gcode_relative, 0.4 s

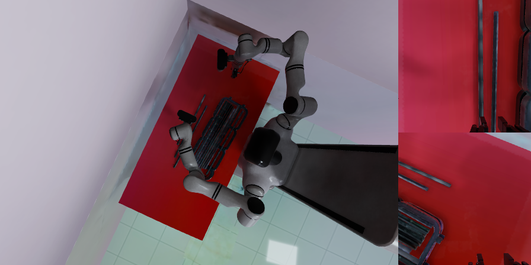R 294 -353 179, 0 0 -100, 41 -91 0, 37. L 393 67 109, -1 0 -100, -100 1 1, 24. Camera 302 68 1326, 2 -4 -100, -91 -42 0

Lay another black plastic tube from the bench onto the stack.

T1 G91 G1 X0.0 Y0.0 Z0.0 A0.0 B0.0 C0.0 S38.8
T2 G91 G1 X0.1 Y0.0 Z-55.9 A0.0 B0.0 C0.0 S24.3
